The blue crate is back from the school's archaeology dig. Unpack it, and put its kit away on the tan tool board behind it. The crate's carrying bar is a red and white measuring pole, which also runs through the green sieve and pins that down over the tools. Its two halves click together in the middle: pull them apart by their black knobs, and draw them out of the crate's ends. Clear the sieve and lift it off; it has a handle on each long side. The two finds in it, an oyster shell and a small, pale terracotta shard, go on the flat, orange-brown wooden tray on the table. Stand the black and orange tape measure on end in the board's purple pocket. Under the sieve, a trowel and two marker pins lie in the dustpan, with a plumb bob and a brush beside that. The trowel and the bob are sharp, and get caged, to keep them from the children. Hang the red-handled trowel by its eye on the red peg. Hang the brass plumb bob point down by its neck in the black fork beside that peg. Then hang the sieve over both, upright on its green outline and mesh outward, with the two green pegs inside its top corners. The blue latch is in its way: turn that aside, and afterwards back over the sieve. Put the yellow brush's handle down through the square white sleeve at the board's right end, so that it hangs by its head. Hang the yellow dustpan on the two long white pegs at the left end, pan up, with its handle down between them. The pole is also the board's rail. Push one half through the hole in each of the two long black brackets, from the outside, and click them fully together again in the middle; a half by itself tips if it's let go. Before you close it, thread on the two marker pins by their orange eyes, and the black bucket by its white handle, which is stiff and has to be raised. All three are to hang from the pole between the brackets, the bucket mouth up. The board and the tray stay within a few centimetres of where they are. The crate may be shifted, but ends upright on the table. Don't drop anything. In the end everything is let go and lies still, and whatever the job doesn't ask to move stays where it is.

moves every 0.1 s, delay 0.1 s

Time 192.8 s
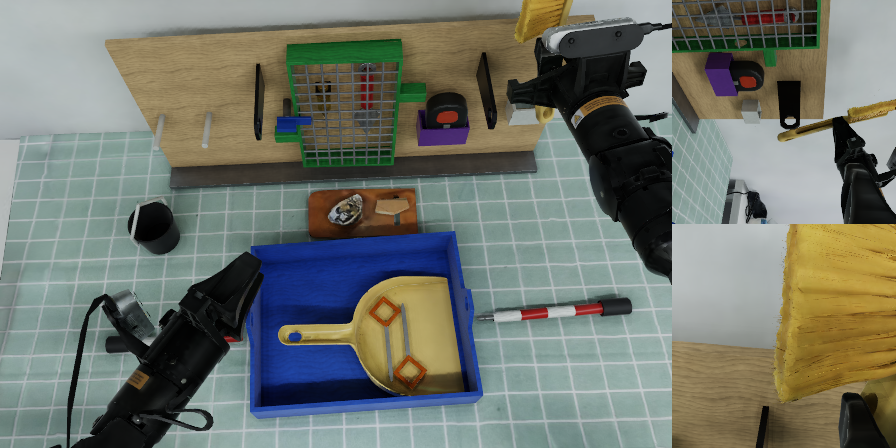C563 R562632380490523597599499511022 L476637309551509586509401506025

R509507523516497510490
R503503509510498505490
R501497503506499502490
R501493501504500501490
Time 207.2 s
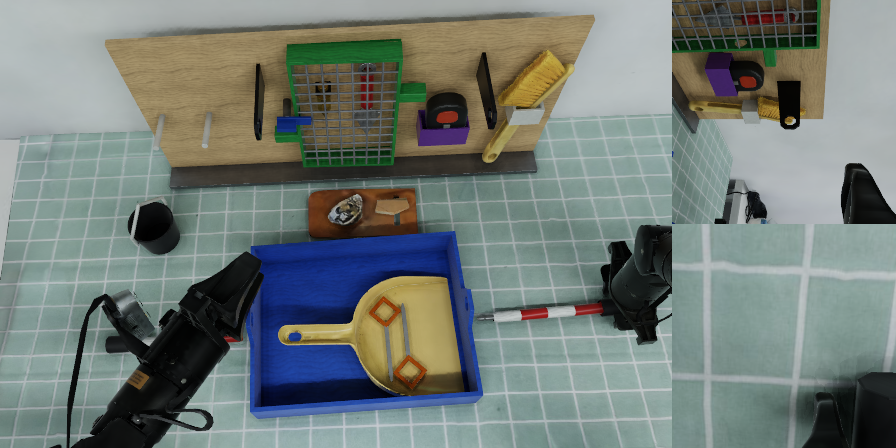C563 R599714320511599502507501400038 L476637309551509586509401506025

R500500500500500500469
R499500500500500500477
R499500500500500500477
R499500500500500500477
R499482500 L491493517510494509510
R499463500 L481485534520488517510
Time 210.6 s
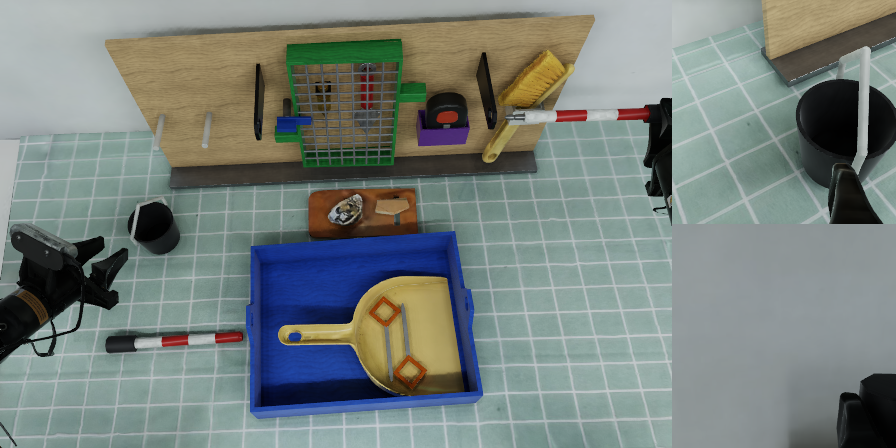C563 R603658372506511599498599489024 L414690338539549578589503454035

R498489501503500499490
R498490501503500499490
R498491501
R498490501
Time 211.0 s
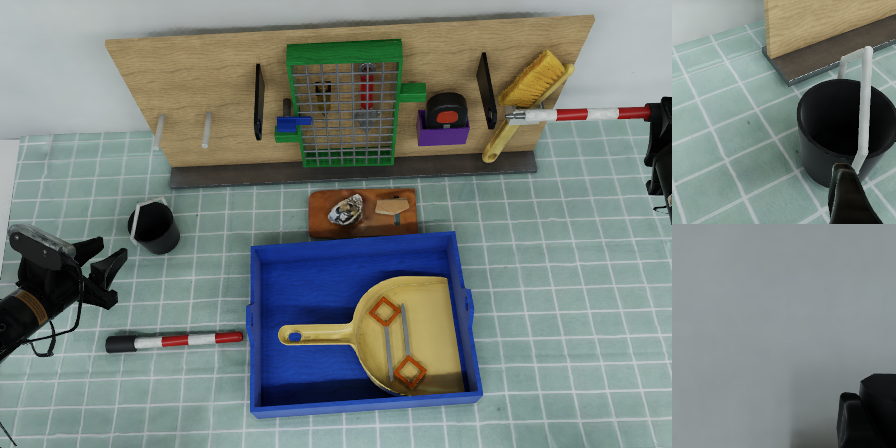C563 R603657372506511599498599489024 L413690338540549578589501454035

R498490500
R498491500
R498491501
R498491501
R498491500
R498491500
R498491501
R498491501
R498491500
R498491500
R498491501
R499491501
R498491500
R498491500
R499491501
R494491500
R490491500
R487491500
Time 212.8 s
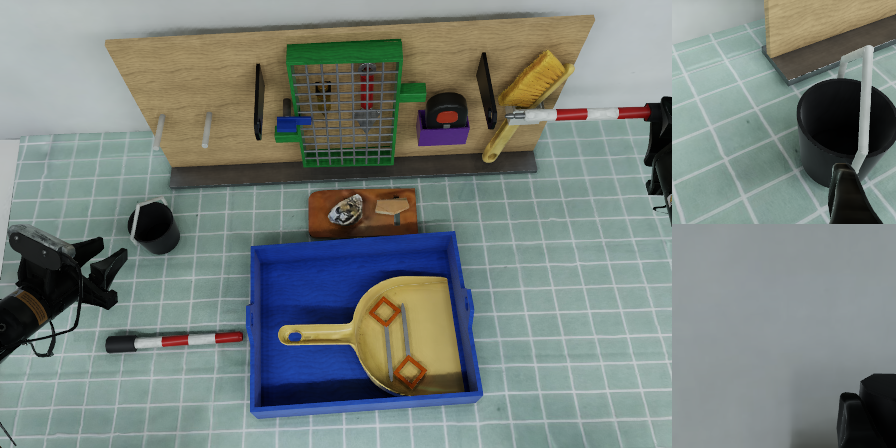C563 R603657372506510599499599490024 L413690338540549578589500454035

R486492500
R486492500
R486493500
R491493500
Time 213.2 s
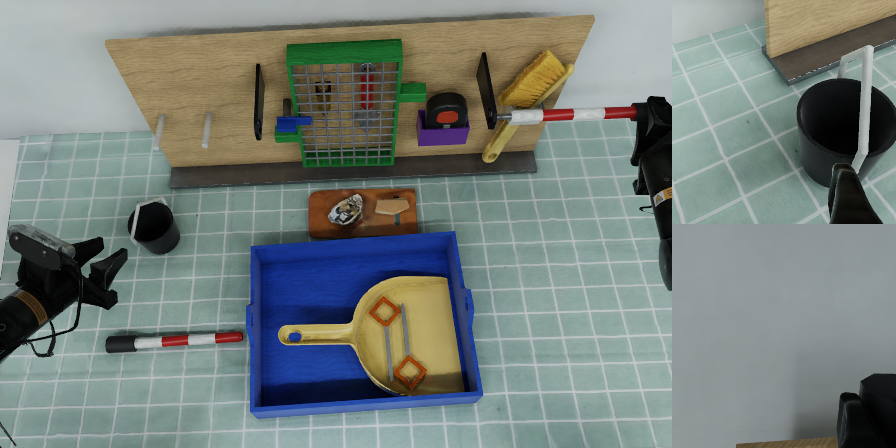C563 R598657372506510599499600490024 L413690338540549578589500454035

R495493500
R498492499
R498493499
R498493500
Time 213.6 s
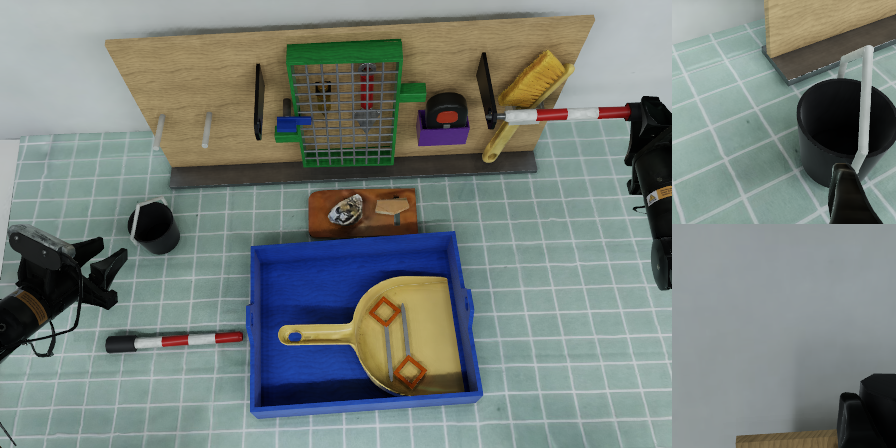C563 R597657372506510599499600491024 L413690338540549578589500454035

R498493500
R499493500
R499493500
R499493500
R499493500
R499493500
R499494500
R499496500
R500498500
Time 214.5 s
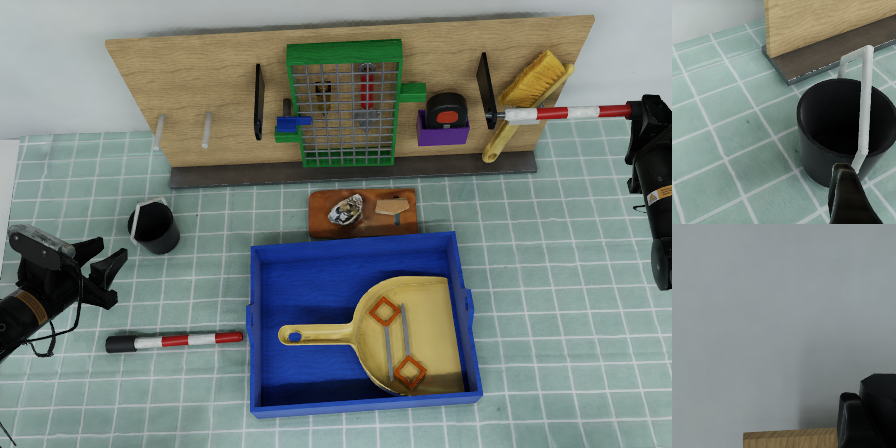C563 R597656371506508599499600492024 L413690338540549578589500454035

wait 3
R497499501500499499490
R495499501
R495500501
R497500501
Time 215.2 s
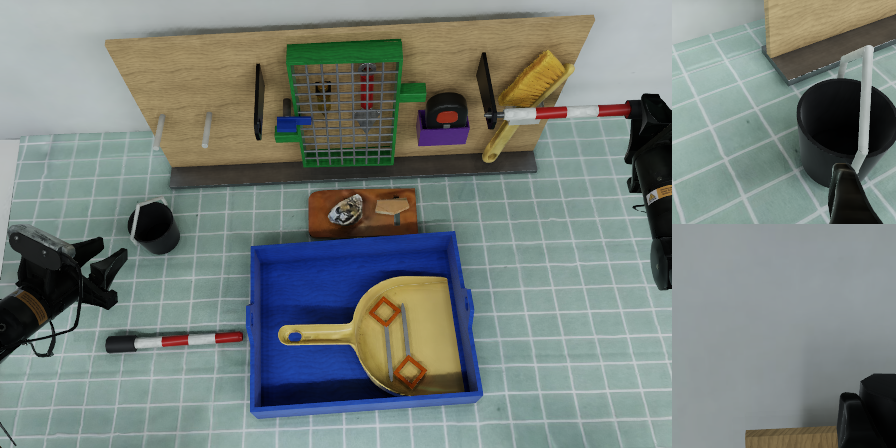C563 R596655371506508600500600492024 L413690338540549578589500454035

hold
hold
hold
R496500500
R493500500
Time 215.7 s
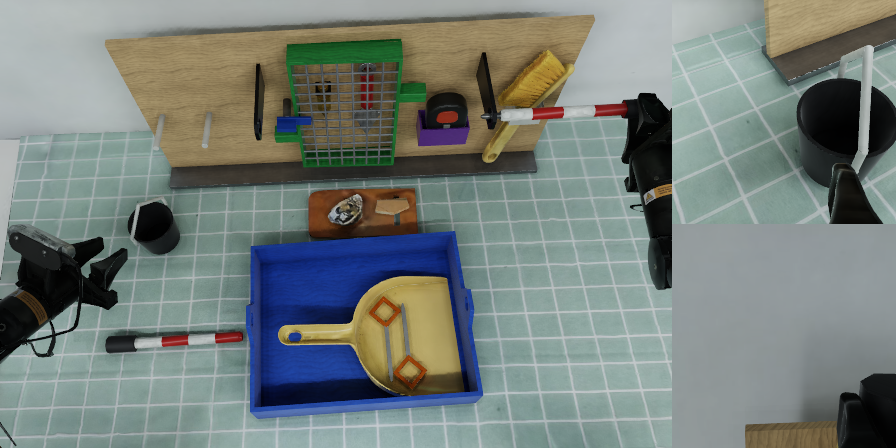C563 R595655372505508600500600492024 L413690338540549578589500454035

R491500499
R489501499
R488503499
R487503499499501501490
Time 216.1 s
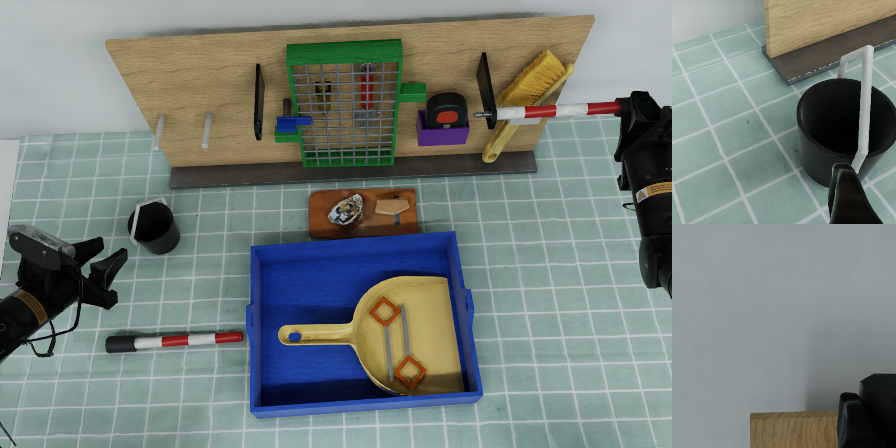C563 R592654372505507600500600493024 L413690338540549578589500454035

R480503499
R474503499499500501490
R469502500499498501490
R467502501500497500490
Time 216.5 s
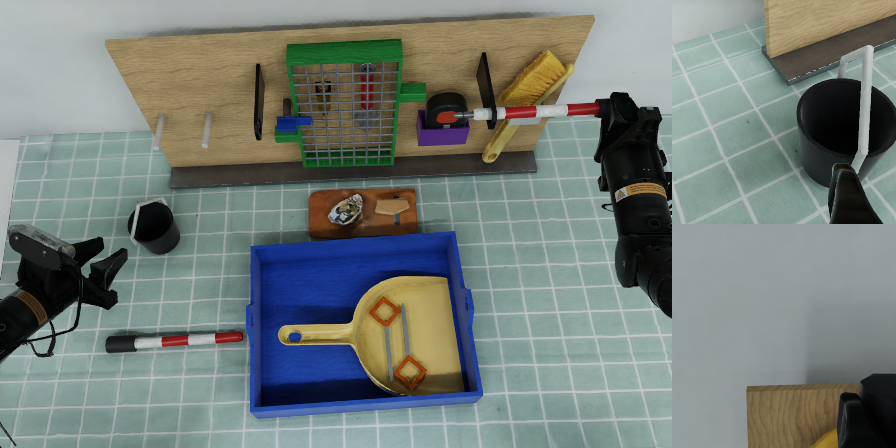C563 R585655372505508600500600492024 L413690338540549578589500454035

R466502502499496500490
R466502502499495500490
R465502503500493500490
R465500503500492500490
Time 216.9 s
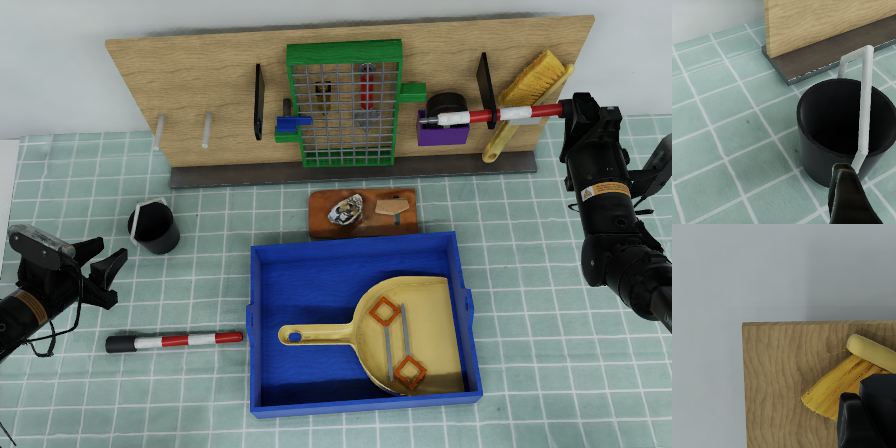C563 R573655372499508600500600492024 L413690338540549578589500454035

R464500503500490500490
R463500503500489500490
R473500503500492500490
R483500502500495500490
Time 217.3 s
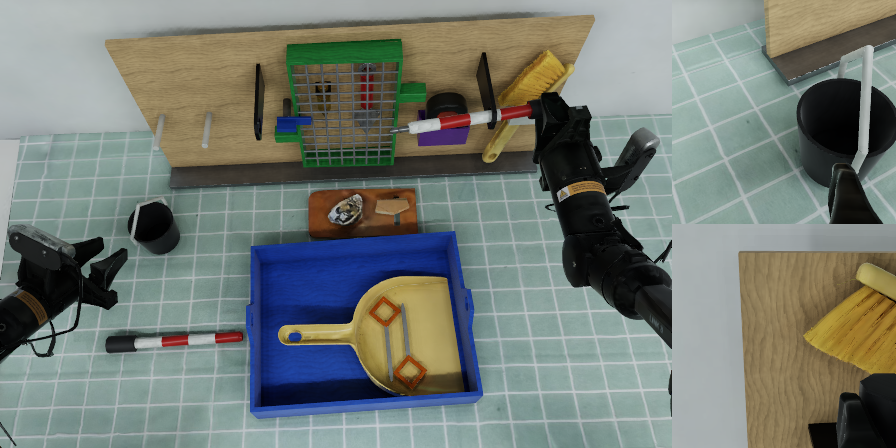C563 R563655373491509599501600492024 L413690338540549578589500454035

R493500502
R497501502
R497501502
R497501502
R497501502
R497501502
R497501502
R497501502
R498501502
R498501502
R498501502
R498501502
R498501502
R498501502
R498501502
R498501501
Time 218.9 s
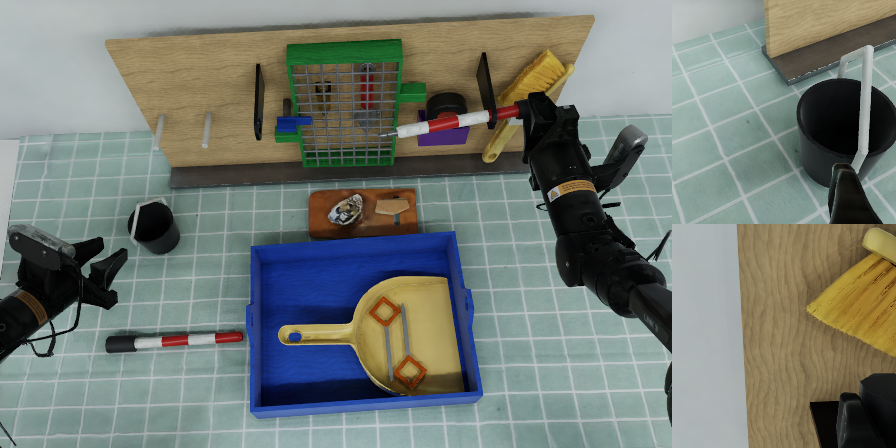C563 R560655373488509599501600492024 L413690338540549578589500454035

hold
hold
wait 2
L504505508
L507511516
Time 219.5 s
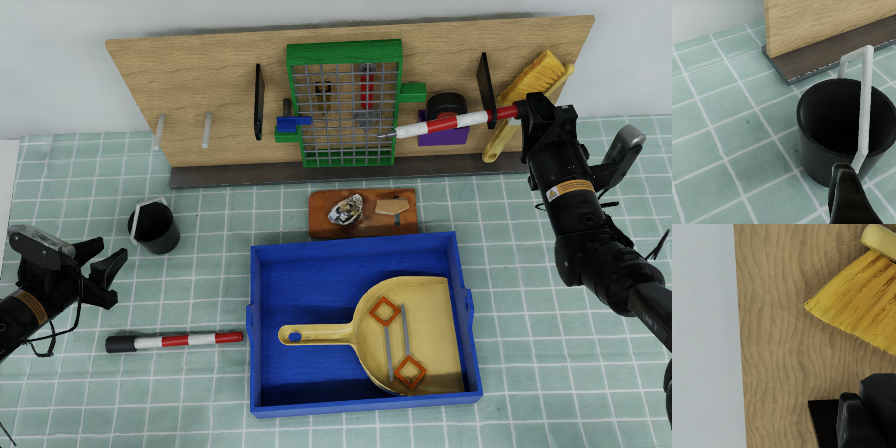C563 R560655373487509599501600491024 L413690338540549578589500454035

L509514522
L509514524
L506512520
L504509516500499501500
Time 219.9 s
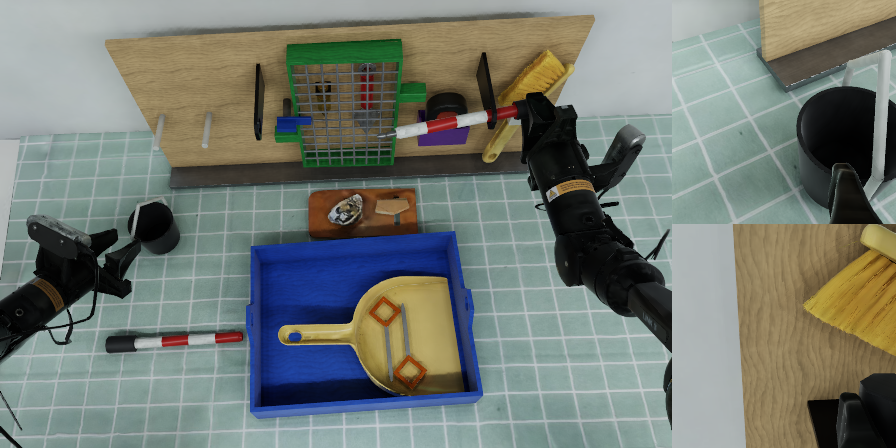C563 R560655373487509599501600491024 L416694343541548577589499454035

L502505509
L500503505
L500501503
L499501502
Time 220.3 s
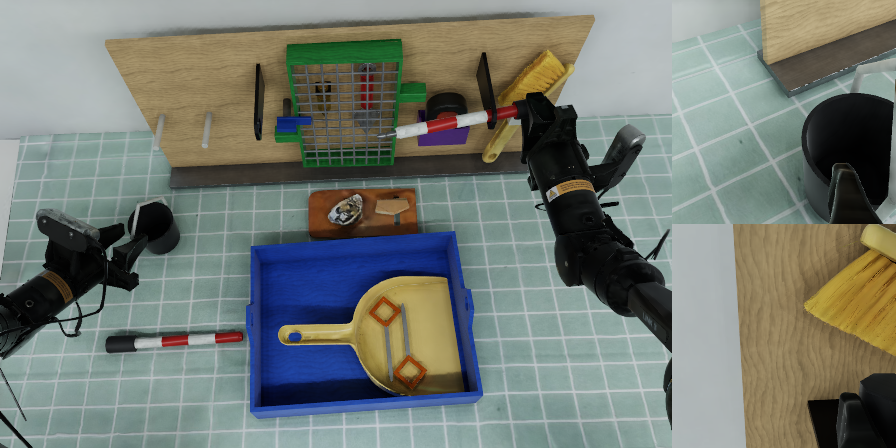C563 R560655373487509599501600491024 L417696346541548577589499454035

L499501502
L499501502
hold
hold
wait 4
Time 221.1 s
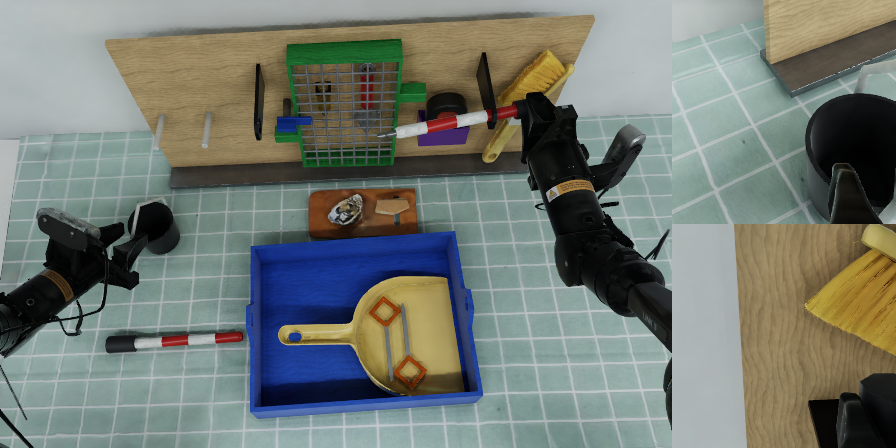C563 R560655373487509599501600491024 L417696347540549578589500454035

hold
L500500500500500500464
L500500500500500500464
L500500500500500500478
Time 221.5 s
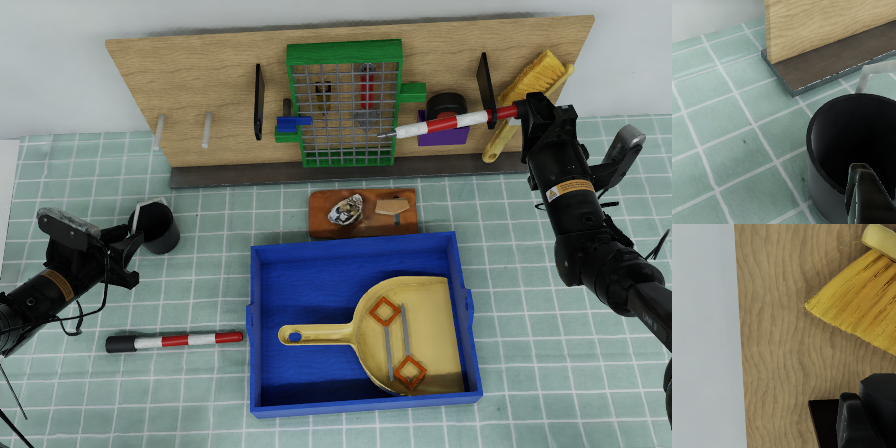C563 R560655373487509599501600491024 L417696347540549578589500454013

L500500500500500500495
hold
hold
L500484499
L501468499
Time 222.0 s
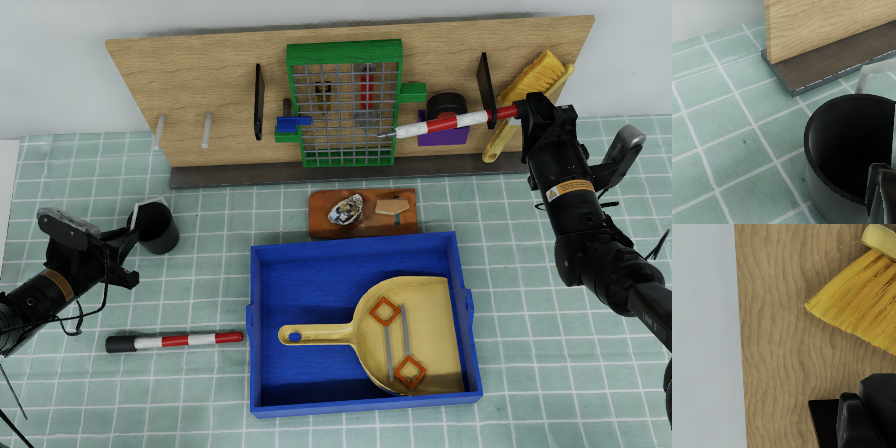C563 R560655373487509599501600491024 L417696347540549578589500454005

L516463503501505504496
L531466506501509508496
L553477508502515514496
L565484508503517518496
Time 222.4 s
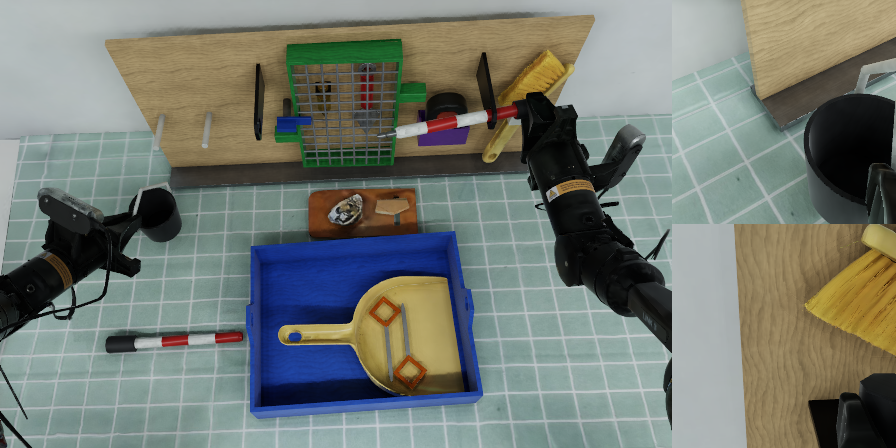C563 R560655373487509599501600491024 L423687349542551575586506449005

L572486507505517519496
L572486507506515518496
L571483505507512516496
L570480505508508514496
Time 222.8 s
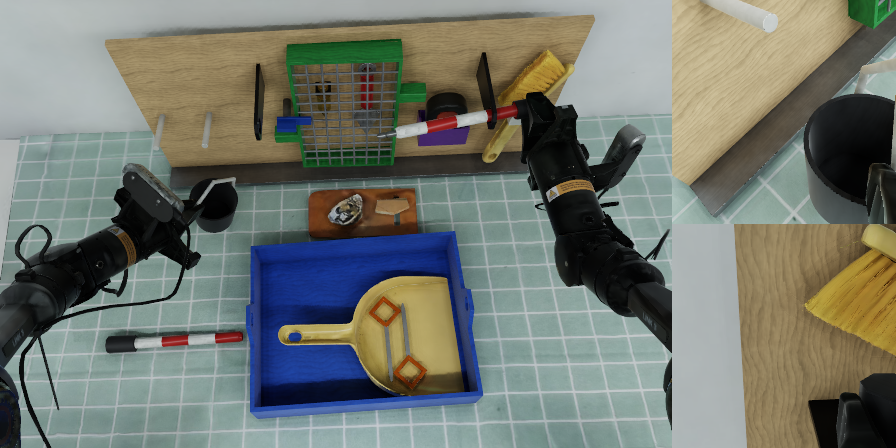C563 R560655373487509599501600491024 L447684351546557568570523433005

L568475504508502510496
L567472503507498507496
L561473498503493502496
L556476492499489499496
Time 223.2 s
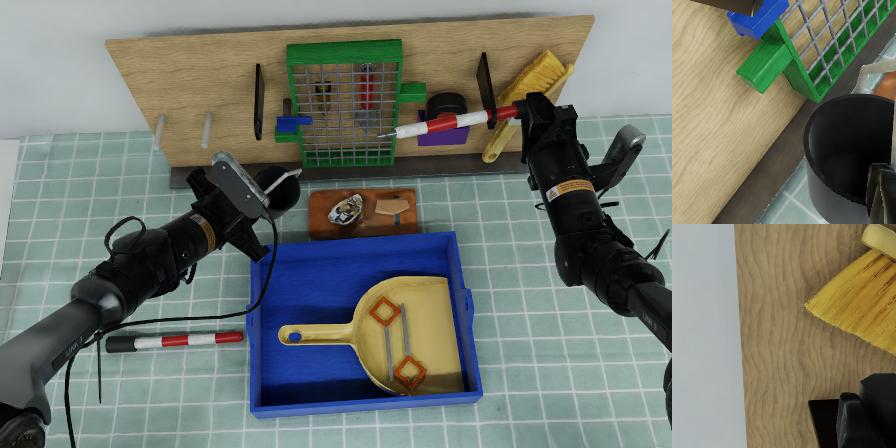C563 R560655373487509599501600491024 L472678352542558570562537431005

L546475492498482492496
L539472495498477487496
L529465499498471480496
L523459502499467475496
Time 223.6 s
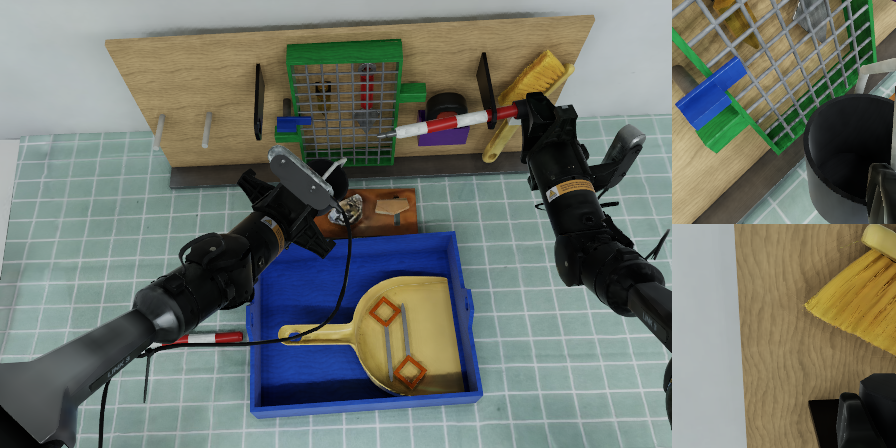C563 R560655373487509599501600491024 L489670350534556576576530443005

L518462501498468473496
L515467499497469473496
L517480501498480482496
L520489503499489490496
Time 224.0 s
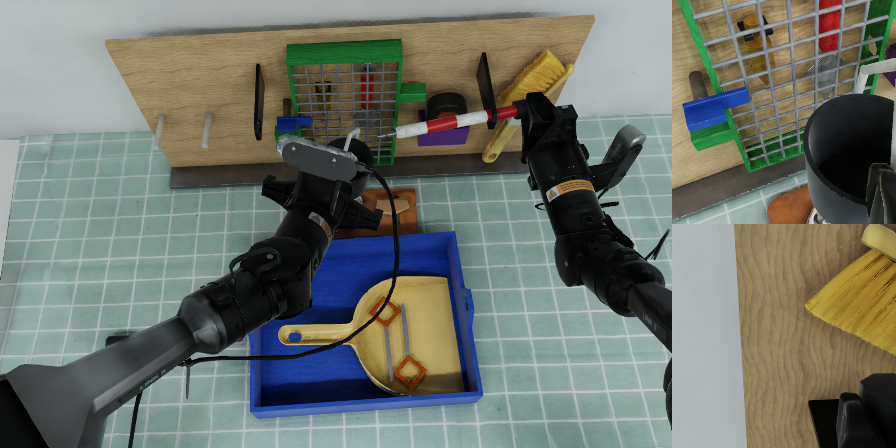C563 R560655373487509599501600491024 L497660350523550583594509468005

L513496504500495497496
L505497503
L499496502
L497495502
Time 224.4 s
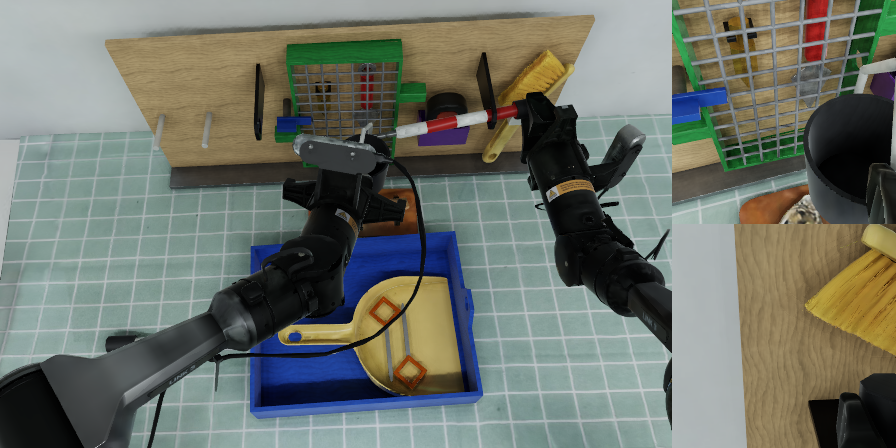C563 R560655373487509599501600491024 L503658350520550584597501477005

L498495501
L498495501
L498496501
L498496501
L498496501
L498496501
L498496501
L498496501
L499496501
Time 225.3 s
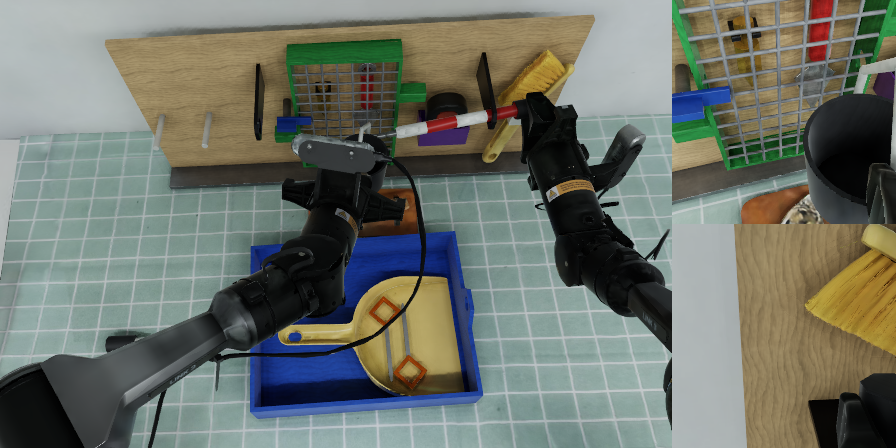C563 R560655373487509599501600491024 L502658350519550585598501478005

L499496501
L500496501
L500496501
L500496501
L500496501
L500496501
L500497501
L500497501
L500497501
L500497501
L499498501
L500498500
L510498502
L519497504
